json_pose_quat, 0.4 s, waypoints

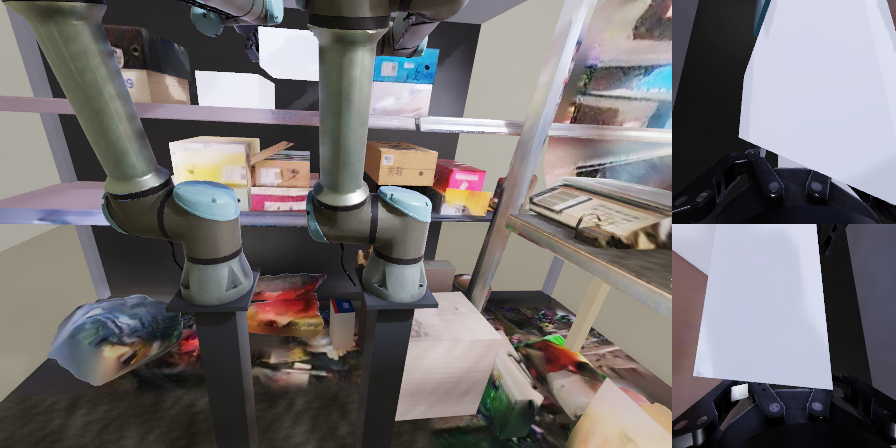R 545 -45 181, 91 24 -34, 35 -1 94, 72. L 578 165 184, 81 -28 -51, -53 2 -85, 72. Camera -565 -1 -2, 93 -10 -36, -8 -100 5
{"right": {"position": [0.545, -0.045, 0.181], "rotation": [0.329, 0.529, 0.623, 0.473], "gripper": 0.072}, "left": {"position": [0.578, 0.165, 0.184], "rotation": [0.254, -0.556, 0.668, -0.424], "gripper": 0.072}}

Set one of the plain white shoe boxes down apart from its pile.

{"right": {"position": [0.544, -0.065, 0.170], "rotation": [0.327, 0.526, 0.626, 0.475]}, "left": {"position": [0.576, 0.137, 0.172], "rotation": [0.252, -0.553, 0.670, -0.426]}}
